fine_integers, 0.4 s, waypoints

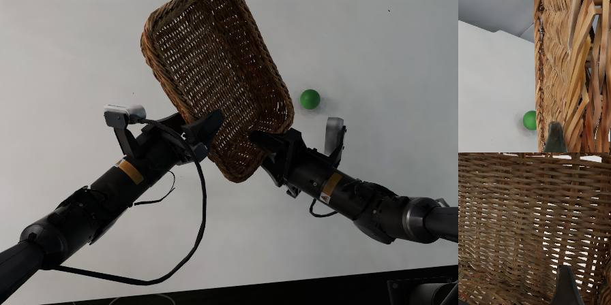R 282 -35 167, 63 71 -33, -37 -11 -92, 44. L 317 59 237, 67 -71 -23, -39 -60 70, 66. Camera 86 34 834, 27 -2 -96, -9 -100 0
28238,-3457,16738,-17174,8602,-3508,4445,31747,5910,23684,19459,-118,10610,6628

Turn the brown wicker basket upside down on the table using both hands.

27423,-4791,15943,-17520,9092,-3292,4490,31232,5214,24129,19333,-1232,11154,2584
